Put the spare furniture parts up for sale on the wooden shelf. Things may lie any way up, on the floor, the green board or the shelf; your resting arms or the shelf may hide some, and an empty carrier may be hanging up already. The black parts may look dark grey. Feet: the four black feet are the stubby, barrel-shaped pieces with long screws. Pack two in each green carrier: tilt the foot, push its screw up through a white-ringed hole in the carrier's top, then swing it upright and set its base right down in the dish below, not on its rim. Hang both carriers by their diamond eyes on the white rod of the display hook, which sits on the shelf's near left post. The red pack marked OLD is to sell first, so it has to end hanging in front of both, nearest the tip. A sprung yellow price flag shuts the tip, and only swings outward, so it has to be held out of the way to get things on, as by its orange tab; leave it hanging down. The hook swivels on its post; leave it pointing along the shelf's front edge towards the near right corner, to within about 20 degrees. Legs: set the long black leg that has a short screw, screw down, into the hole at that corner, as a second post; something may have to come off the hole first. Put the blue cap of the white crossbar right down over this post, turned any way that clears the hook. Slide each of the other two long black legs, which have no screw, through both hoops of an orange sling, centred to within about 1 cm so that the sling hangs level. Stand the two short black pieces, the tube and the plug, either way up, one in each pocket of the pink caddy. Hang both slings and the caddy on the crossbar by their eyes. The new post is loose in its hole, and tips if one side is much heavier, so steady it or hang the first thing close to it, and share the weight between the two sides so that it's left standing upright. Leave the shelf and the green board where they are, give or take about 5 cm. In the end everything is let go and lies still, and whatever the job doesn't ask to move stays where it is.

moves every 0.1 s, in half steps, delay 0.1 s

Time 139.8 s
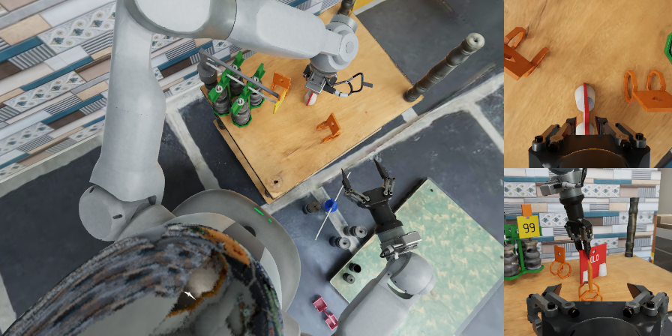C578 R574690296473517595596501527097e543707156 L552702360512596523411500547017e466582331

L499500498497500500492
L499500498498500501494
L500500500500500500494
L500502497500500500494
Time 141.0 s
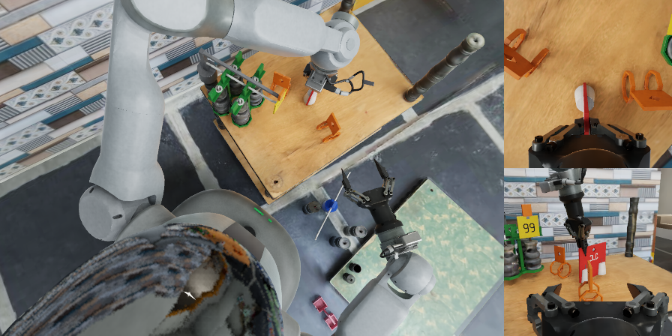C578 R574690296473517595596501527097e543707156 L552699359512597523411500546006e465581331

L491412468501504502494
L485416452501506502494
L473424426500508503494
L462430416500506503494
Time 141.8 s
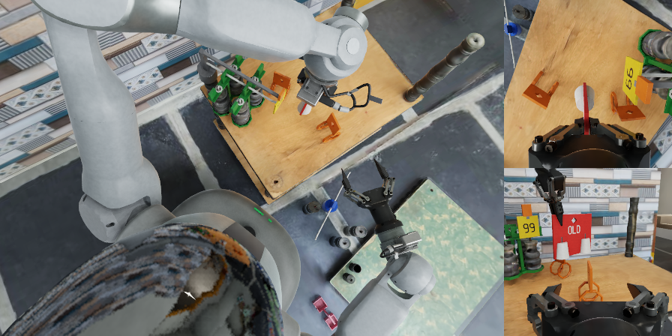C578 R574690296473517595596501527097e543707156 L542674339510597523414497551006e451565321

L455542436499504498494e471502506
L455560426e478508511
L450564432497504497494
L452556447
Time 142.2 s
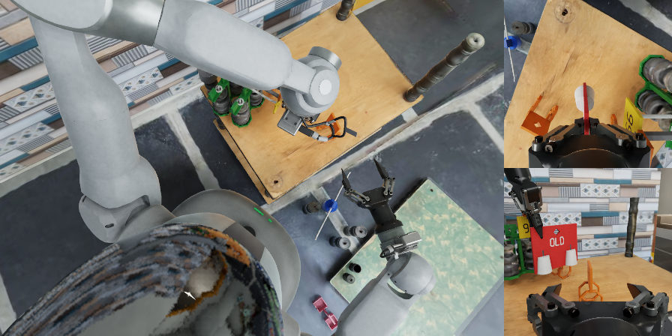C578 R574690296473517595596501527097e543707156 L533682325512596523415498552006e445565321

L448540473
L450528490497504500494
L463512506
L471504509
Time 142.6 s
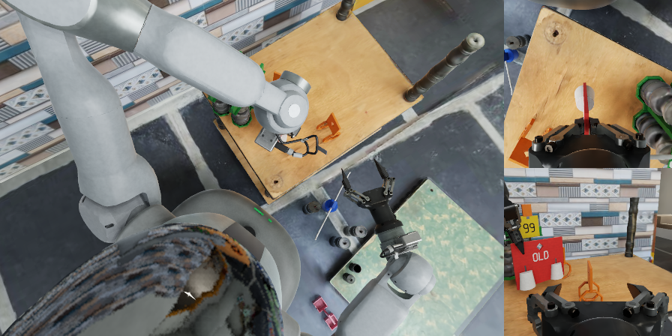C578 R574690296473517595596501527097e543707156 L524689320514597522416500554006e440566323

L488500508
L497500503
hold
hold
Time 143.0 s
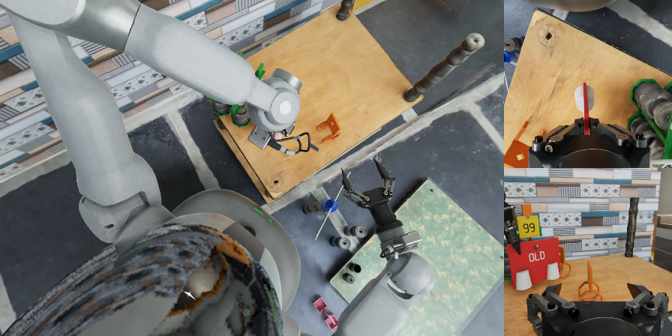C578 R574690296473517595596501527097e543707156 L520690321514597521416500554006e437567324

L490498506
L481500511504500499494
L473500515
L472500513
L472500516
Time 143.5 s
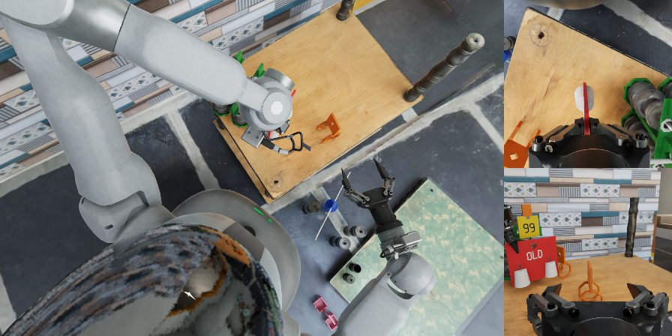C578 R574690296473517595596501527097e543707156 L517690323514596523416499554006e433567324

L470500518
L476498515
L479496513
L488492508
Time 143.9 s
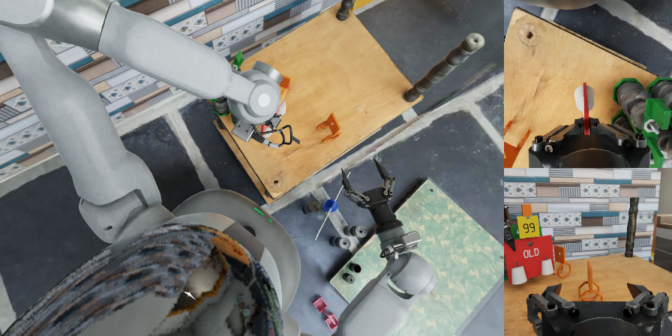C578 R574690296473517595596501527097e543707156 L512690326514596523416500554006e426569324

L494488502
L503488497
L507488496
L513490494
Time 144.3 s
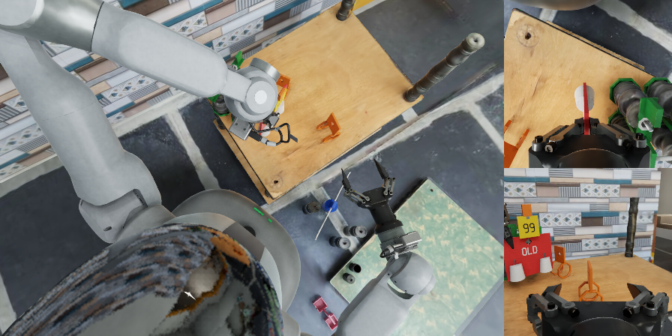C578 R574690296473517595596501527097e543707156 L511688326514596523416499554006e424569323

L519490492
L521488490
L519486492
L518480493
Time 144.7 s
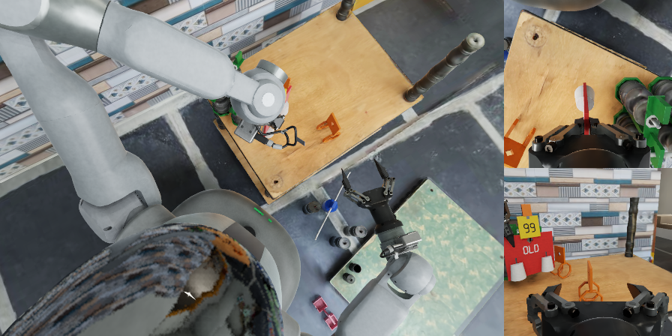C578 R574690296473517595596501527097e543707156 L514686324514596523416499554006e427567322

L515474495
L508468501
L505466503
L503480503
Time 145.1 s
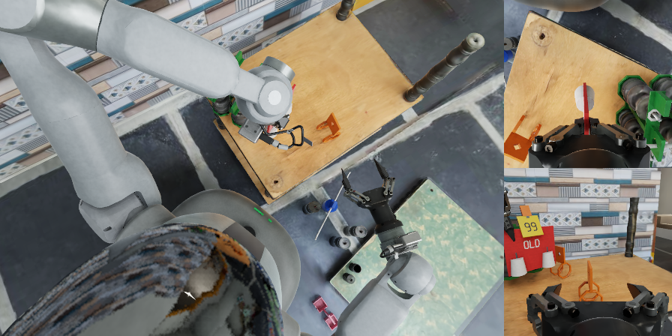C578 R574690296473517595596501527097e543707156 L516681323514596523416499554006e428565321

L503492503
hold
hold
hold
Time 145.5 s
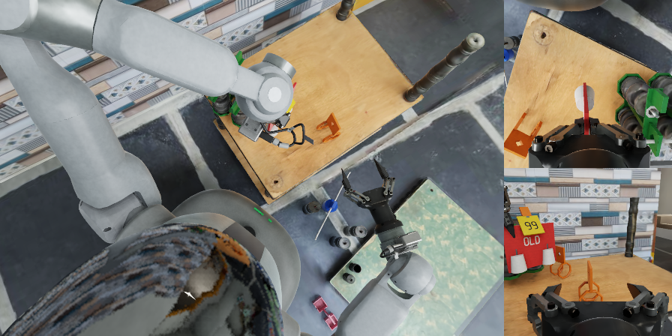C578 R574690296473517595596501527097e543707156 L516680323514596523416499554006e426565320

L494498505497500500494
L488498510
L486500515
L488502510
L487504506
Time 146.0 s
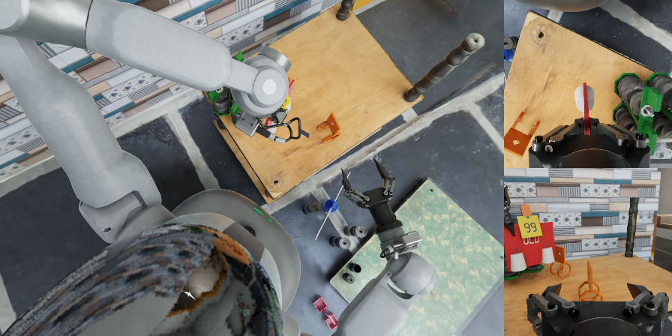C578 R574690296473517595596501527097e543707156 L514679325515596522416500554006e423566321

L487508506
L484510509
L479512510
L481510508
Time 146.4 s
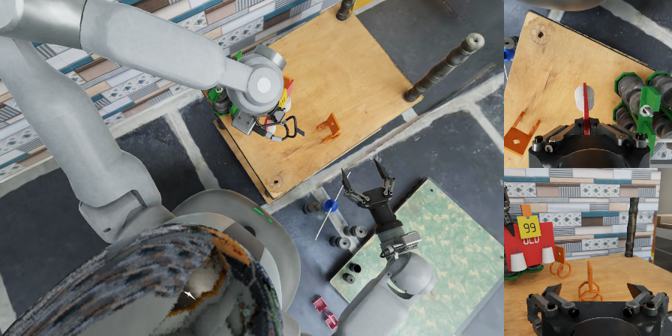C578 R574690296473517595596501527097e543707156 L514680325517596521416502555006e421568321

L481510508
L482510507500498506494
L482510507500498506494
L484508509
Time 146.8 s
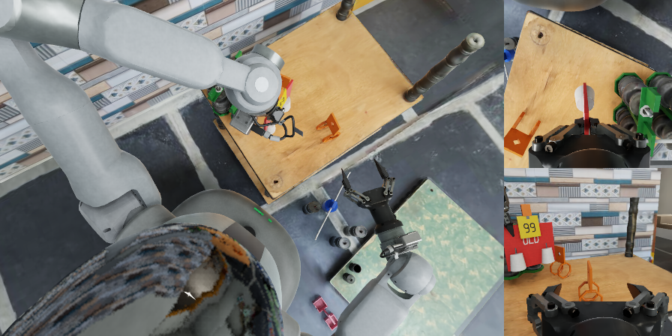C578 R574690296473517595596501527097e543707156 L513680326516596521416502555006e420568321

hold
hold
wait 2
L491506502503500500494
L484512506
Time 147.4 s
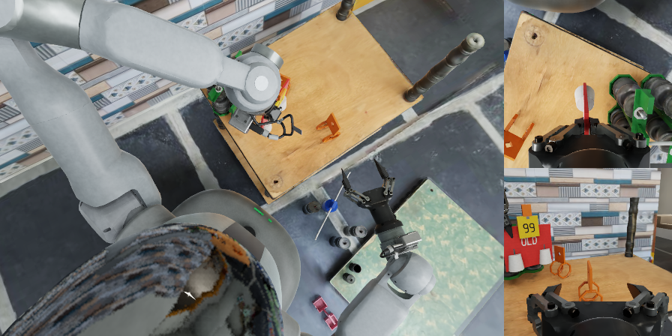C578 R574690296473517595596501527097e543707156 L511681327514597521416500554006e420568322

L466510487501512502494
L455506472500524500494
L449504465500528500494
L453504469500524500494
